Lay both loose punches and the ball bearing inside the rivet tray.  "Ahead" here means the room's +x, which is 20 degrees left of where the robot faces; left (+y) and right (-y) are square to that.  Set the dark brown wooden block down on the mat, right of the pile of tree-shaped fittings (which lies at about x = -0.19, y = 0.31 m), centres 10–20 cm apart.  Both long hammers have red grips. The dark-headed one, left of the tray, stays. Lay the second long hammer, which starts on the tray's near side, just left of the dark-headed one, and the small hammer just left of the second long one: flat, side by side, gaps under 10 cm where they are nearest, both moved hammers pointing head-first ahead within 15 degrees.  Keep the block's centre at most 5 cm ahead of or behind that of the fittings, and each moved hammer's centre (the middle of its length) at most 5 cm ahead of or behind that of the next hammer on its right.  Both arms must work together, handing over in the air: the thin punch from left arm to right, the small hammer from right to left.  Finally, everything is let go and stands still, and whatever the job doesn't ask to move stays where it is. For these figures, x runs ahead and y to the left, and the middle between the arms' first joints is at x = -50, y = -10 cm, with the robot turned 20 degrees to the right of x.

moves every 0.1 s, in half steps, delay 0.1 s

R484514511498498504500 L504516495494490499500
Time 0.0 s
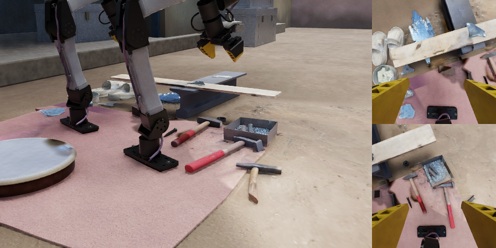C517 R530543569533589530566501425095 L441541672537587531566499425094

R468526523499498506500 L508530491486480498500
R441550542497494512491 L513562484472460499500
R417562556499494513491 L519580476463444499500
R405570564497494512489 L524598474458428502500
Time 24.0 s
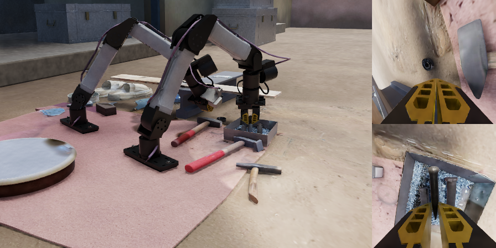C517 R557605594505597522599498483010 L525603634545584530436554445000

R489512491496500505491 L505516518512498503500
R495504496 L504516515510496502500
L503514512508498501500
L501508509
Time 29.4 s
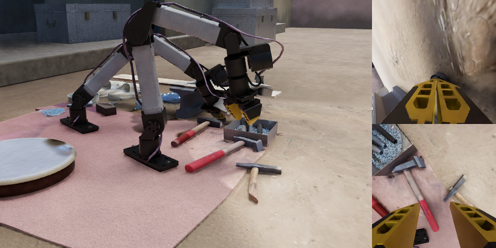C517 R543584531521597512550500413054 L538613643546582534436557449000

L461516483493540510500
L456514477491546516500
L447516471492548523500
L439516465492550529500
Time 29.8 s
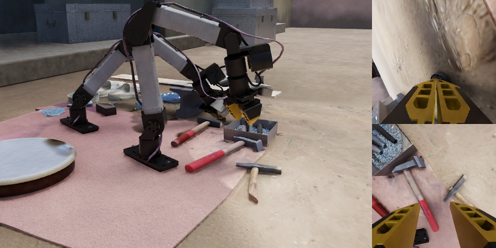C517 R543584531521597512550500413054 L538613643553581526430558459000

L433516463493550536500
L426518459493550543500
L420518459494550550500
L416518457494550554500
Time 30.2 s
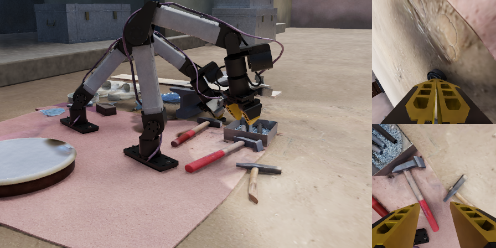C517 R543584531521597512550500413054 L535613642550585516419553475000

L419518456497548558500
L429516458500544555500
L452496464502538540500
L459488463502536536500
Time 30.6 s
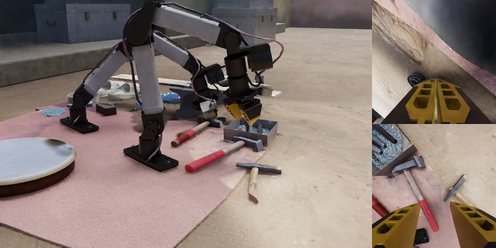C517 R543584531521597512550500413054 L527616640530595508405531493000

L466476468502526527500
L477466473502518516500
L483460473503516514514
L495458476506518511513
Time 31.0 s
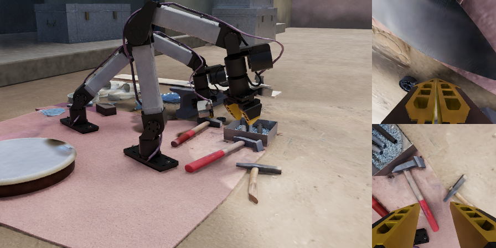C517 R543584531521597512550500413054 L522616639517598506402517502002

L502460479510528517537
L498470480513534525527
L492480479512532527523
L485482480512528523510
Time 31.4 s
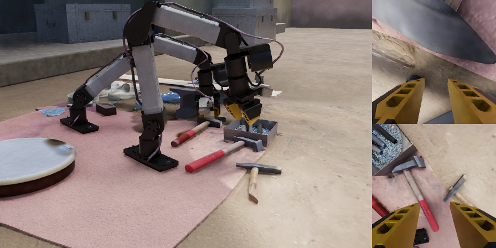C517 R543584531521597512550500413054 L525613639511599508401510513042

L476478481508520517505
L480476481504514511500
L488476482502510505500
L497474481502508501500
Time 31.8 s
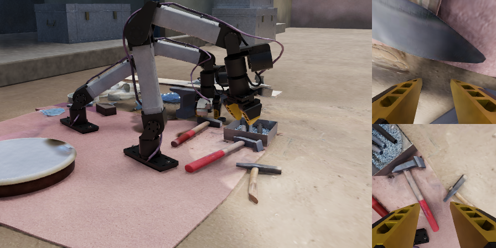C517 R543584531521597512550500413054 L522614639503599511402501520049

L502476481503506499500
L503478484
L503480488
L502484494
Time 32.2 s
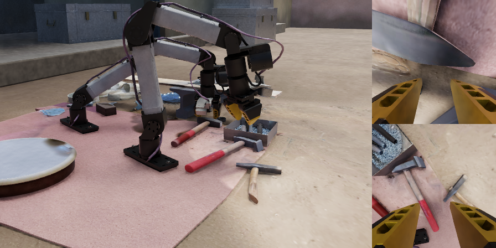C517 R543584531521597512550500413054 L522613636502599511403499523049

L504484502
L503484503
L503484503
L504486502
L504486502
L504488502
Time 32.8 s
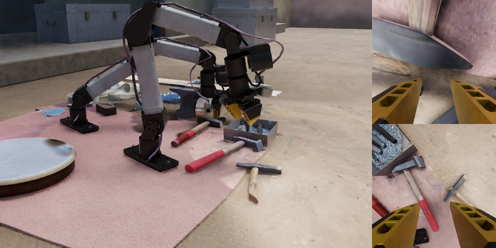C517 R543584531521597512550500413054 L522613636502599512403499524049

L503490503
L502494501
hold
hold
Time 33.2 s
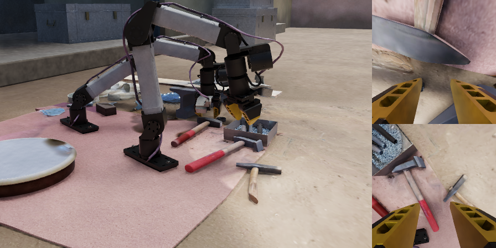C517 R543584531521597512550500413054 L522611636503599512403501524049

L499504502
L500504500
L500504500
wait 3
L500504500
L499506502498490495493
L500506504498480490493
L503508508494458478482
L514502513492440464485
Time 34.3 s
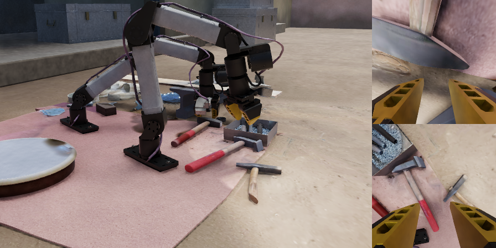C517 R543584531521597512550500413054 L521612636504599512402501519039

L527498518493424456485
L547494522494416449492
L561496524496416453495
L561500526500418459500
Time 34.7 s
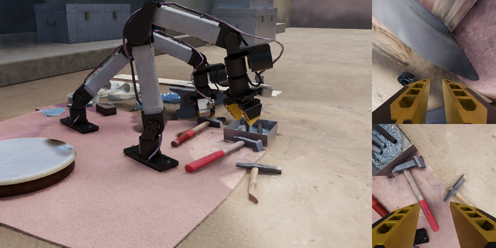C517 R543584531521597512550500413054 L521613637515598513402517487021

L554500526506428470500
L549504523513440480500
L544508523518452488500
L538516518519462495500
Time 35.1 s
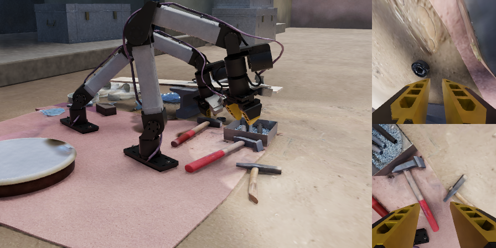C517 R543584531521597512550500413054 L528611641524595522415531457020

L523526512520470504500
L517530512522476509500
L509530510519482511500
L502530510517486512500
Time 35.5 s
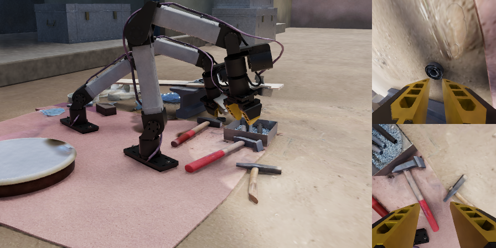C517 R543584531521597512550500413054 L534610643522592534422537449020

L494528508513490510500
L495526507509492508500
L494526504506494507500
L498526504505496504500
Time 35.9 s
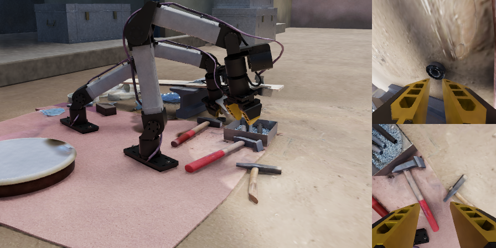C517 R543584531521597512550500413054 L534610643518591538423537448020

L499528502505496504500
L501528503505498504500
L502524501
L500516500
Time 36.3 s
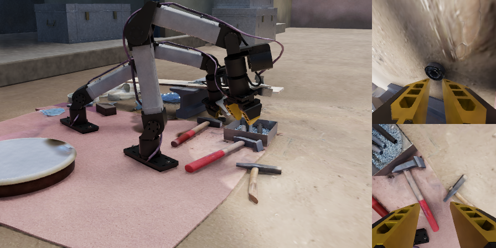C517 R543584531521597512550500413054 L534612644516590540423537448020

L500512500
L500512500
L500512500
L500512500
L501512498
L501512498
L500510500
L501510498
L498510495495504502500
L496510489490508502500
L497514488490510502500
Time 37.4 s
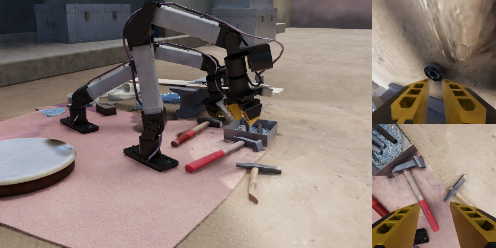C517 R543584531521597512550500413054 L534612644516590541423537448020

L497520488488510503500
L497524488488508503500
L497530488488508503500
L497530486488506503500
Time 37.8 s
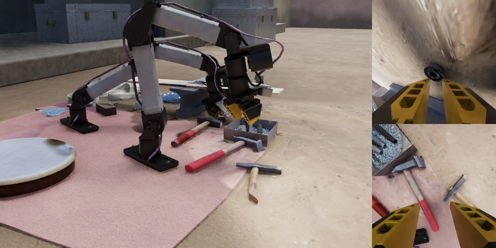C517 R543584531521597512550500413054 L534612644517589541422538450020

L497530486488506503500
L497530486488506503500
L497530486488506503500
L497530486488506503500
L496530485488504503500
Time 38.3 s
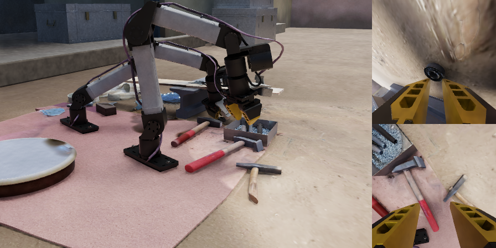C517 R543584531521597512550500413054 L534612644517589541422538451020

L496530485488504503500
L496530485488504503500
L496518485488504503500
L494508484488504503500
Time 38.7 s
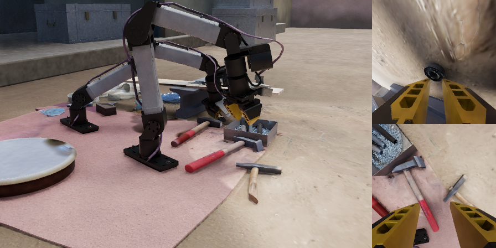C517 R543584531521597512550500413054 L534612644517589541422538451020

L494502484488504503500
L494496484488504503500
L494498484488504503500
L494498484488504503500
L494502484488504503500
L496506485488504503500
L496510485488504503500
L496516485488504503500
L496520485488504503500
L496522485488504503500
L496522485488504503500
L496522485488504503500
L496522485488504503500
L496522485488504503500
L496522485488504503500
L496522485488504503500
L496522485488504503500
L496522485488504503500
L494512484488504503500
L491500485488504503500
L491496485488504503506
L491490485488504503506
L489490484484506506500
L488492482482508507500
L490494483479508508500
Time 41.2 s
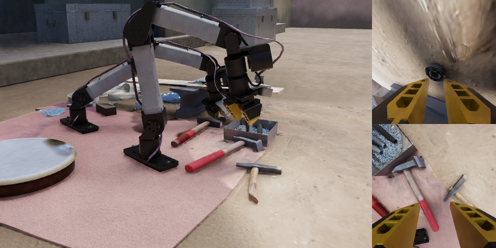C517 R543584531521597512550500413054 L534612643518590540422537450025

L491490490481508509500
L494482498482508505500
L491488501483508508500
L490492502486506507500
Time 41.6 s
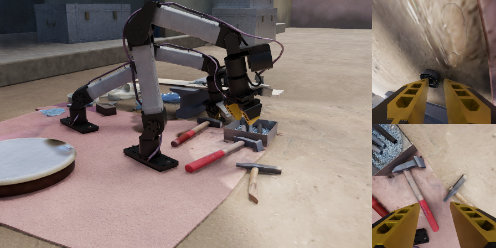C517 R543584531521597512550500413054 L534614641516593533419531450026

L494496504491504505500
L490498502493504506500
L490498502493502506500
L490496502494502504500
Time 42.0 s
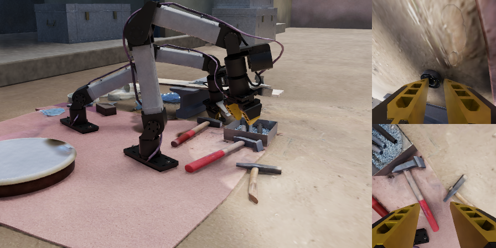C517 R543584531521597512550500413054 L534614642515594530419530450026

L490498502494502504500
L488498502494502504500
L488498503494502504500
L488498502494502504500
L488498502494502504500
L486498503494502504500
L483498504494502504500
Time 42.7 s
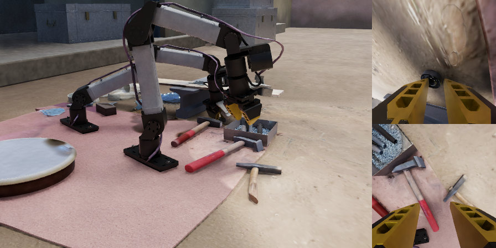C517 R543584531521597512550500413054 L535614642515594530418529450026

L482500505494502504500
L481502505494502504500
L482502505494502504500
L481504505493502506500
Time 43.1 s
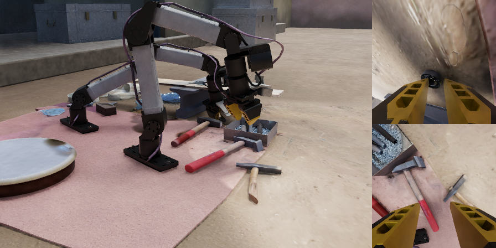C517 R543584531521597512550500413054 L535614642517594530419531451026

L481504505493500506500
L481504505494500508500
L481504505494500508500
L481504505494500508500
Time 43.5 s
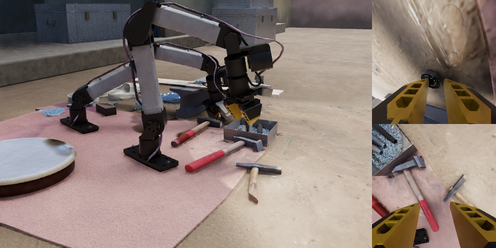C517 R543584531521597512550500413054 L535614642518594530419531451026

L481504505494500508500
L481504505494500508500
L481504505494500508500
L481504505494500508500
L483498504494500508500
L486492503494500508500
L488490502494500508500
L491488501495500507500
L489488500496500505500
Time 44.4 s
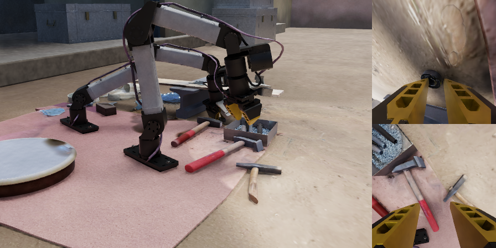C517 R543584531521597512550500413054 L535614642516594529418529451026

L489490500496500505500
L491490501
L491488501
L491488501
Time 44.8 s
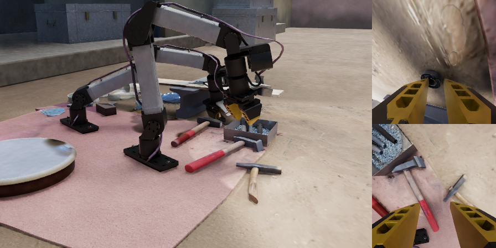C517 R543584531521597512550500413054 L535614642515594529418529451026

L491490501
L491490501
L493490501
L496490500
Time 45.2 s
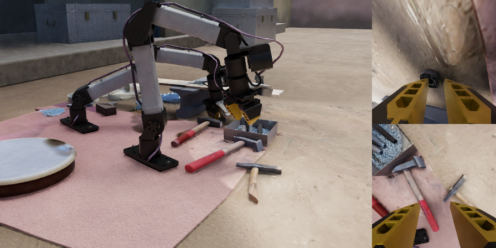C517 R543584531521597512550500413054 L534614641515595528418527450026

L499490502
L504490502
L506494502
L506494502
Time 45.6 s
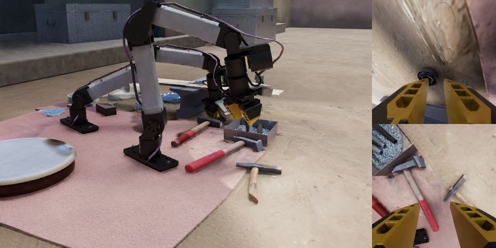C517 R543584531521597512550500413054 L533614641513595527417525450026

L506494502
L506494502
L504494502
L504496500
L502496501
L502496501
L502496501
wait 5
L500498504
L501500507
L501504507
L501506507
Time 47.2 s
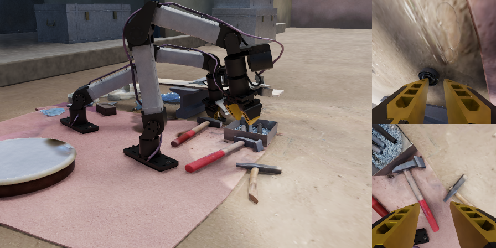C517 R543584531521597512550500413054 L533614642513595527417526450026

L500510504
L502512501
L500512500
L502512501
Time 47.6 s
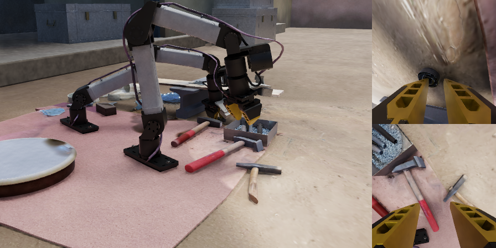C517 R543584531521597512550500413054 L533615642513595527417526450026

L500514500
L498512499
L498512499
L497512501
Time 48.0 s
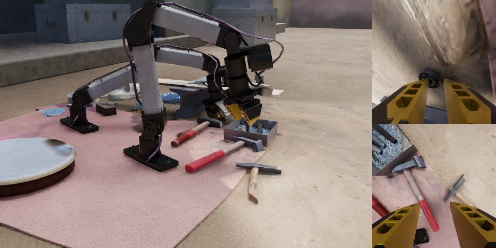C517 R543584531521597512550500413054 L534615642514595527418526450026

L498510499
L498510499
L497508501
L498508499
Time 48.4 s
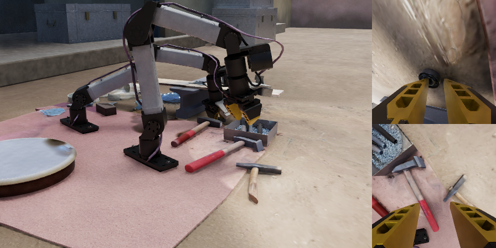C517 R543584531521597512550500413054 L534615642514595527418527450026

L498506499
L497506501
L497506501
L498504499
hold
hold
L500500500
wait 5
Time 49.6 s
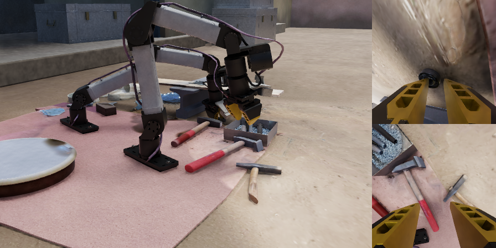C517 R543584531521597512550500413054 L534615642514595527418526450026

hold
hold
hold
L499500497499500497500
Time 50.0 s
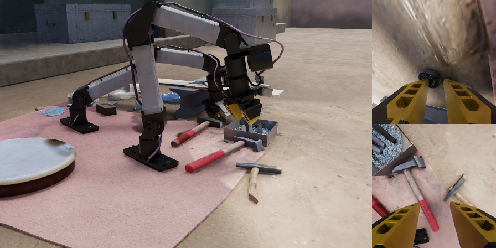C517 R543584531521597512550500413054 L534615642514595527418526450026

L497500497497500497500
L490502493494500498500
L488500493490500498500
L484498491489500500500
L481496488485502500500
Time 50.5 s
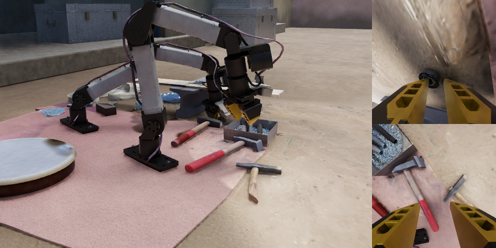C517 R543584531521597512550500413054 L534615642516595527418528450026

L478496486484504502500
L474494484483506504500
L470492483482508505494
L465492481483508508494
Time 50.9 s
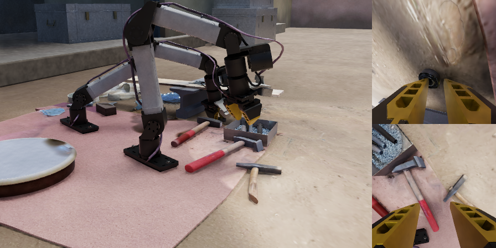C517 R543584531521597512550500413054 L534615642519595523419528450025

L462492477483512510495
L460492476484514511500
L460494476484516513500
L458494476484516513500
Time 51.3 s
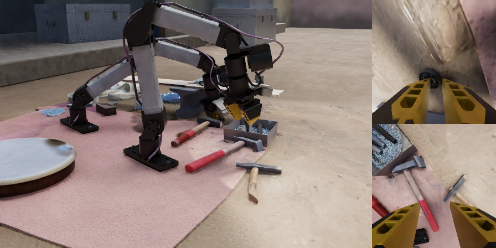C517 R543584531521597512550500413054 L532615641519596519416526452019

L457494473486518513500
L454494471485520515500
L454494471487522516500
L454494471488524519500
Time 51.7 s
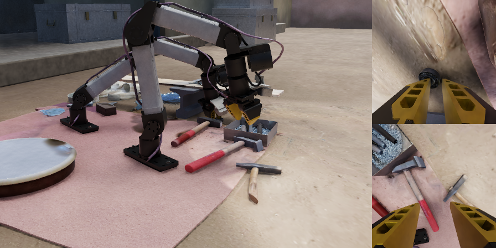C517 R543584531521597512550500413054 L530614641519597515413524457019

L450494470487526520500
L448494469489528521500
L446494468488530523500
L444494467489532526500
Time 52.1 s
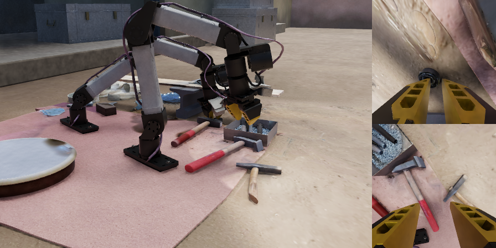C517 R543584531521597512550500413054 L529614640518598513408521467019

L443494467491534527500
L441494466493536527500
L444494467493536525500
L444492469495534526500
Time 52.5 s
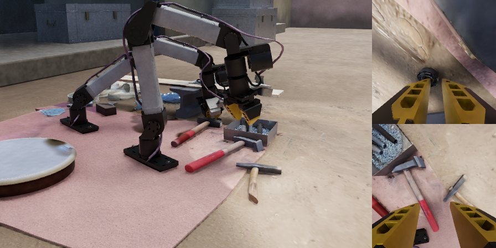C517 R543584531521597512550500413054 L527614640515598511403517480019

L447492471494524524500
L451492472493516521500
L455492472492510518500
L459492474492508518500
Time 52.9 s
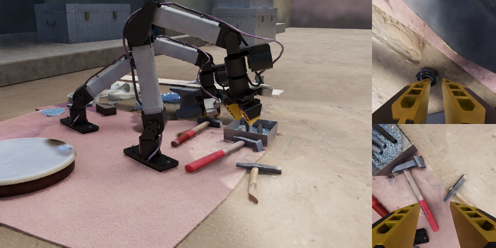C517 R543584531521597512550500413054 L526614639512599511401513489019

L500500500500500500500
L500500500500500500500
L504500500
L504500500
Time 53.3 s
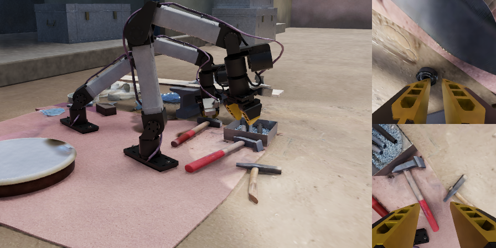C517 R543584531521597512550500413054 L524614639510599511401511490019

L504500500
L504500500
L505500498
L505500498
L505500498
L504500500
L504500500
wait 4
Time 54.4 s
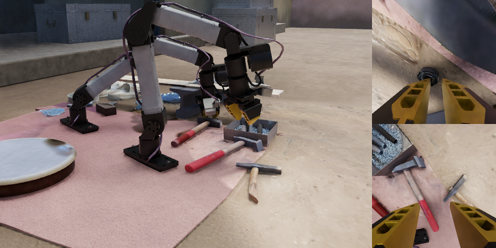C517 R543584531521597512550500413054 L525614639511599511401512490019

hold
L507500499
L512502498
L512504498
L502504496
L495502496
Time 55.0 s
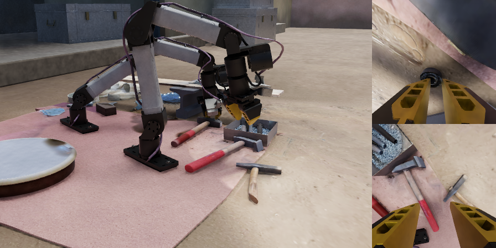C517 R543584531521597512550500413054 L527614639512599511401513490019

L495502496
L495504496
L495504496
L495504496
L495506496
L495508496
L496510498
L496512498
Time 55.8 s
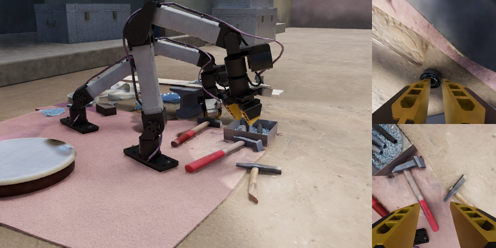C517 R543584530521597512550500413054 L527614639512599511401513490019

L496512500
L492514499
L488514497499502502500
L485512496499506502500
L478512495499508502500
L473510493500510504500
L467508490499510506500
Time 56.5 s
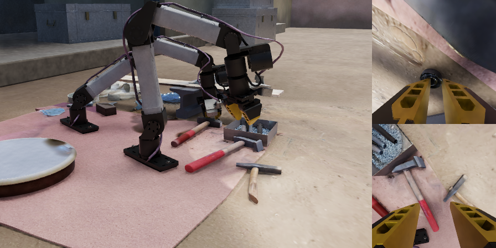C517 R543584531521597512550500413054 L527614639515598511402516491019

L464506489499512508500
L457504488498512510500
L452504486497514512500
L450502485496514514500
